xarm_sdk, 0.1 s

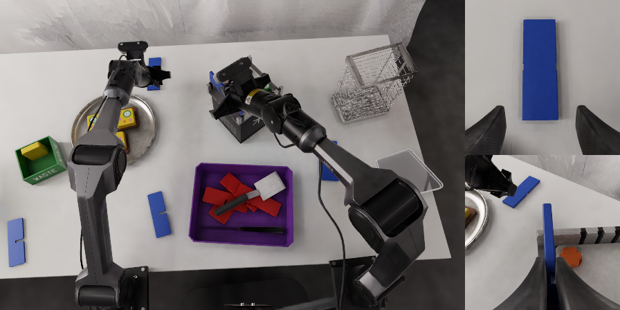R 454 16 223, 66 49 -57, 60 -80 0, 8. L 611 259 74, 54 0 -84, 1 -100 0, 56. Camera -2 0 906, 38 1 -93, -4 -100 -2
right.set_servo_cartesian([453.7, 15.7, 223.1, 179.6, -55.0, 37.2])
right.set_gripper_position(67)
left.set_servo_cartesian([610.9, 259.4, 74.1, 179.7, -32.7, 0.7])
left.set_gripper_position(483)

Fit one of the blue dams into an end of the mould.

right.set_servo_cartesian([455.2, 14.8, 221.6, 180.1, -56.1, 36.6])
right.set_gripper_position(0)
left.set_servo_cartesian([618.0, 260.1, 46.2, 179.7, -32.2, 0.7])
left.set_gripper_position(486)
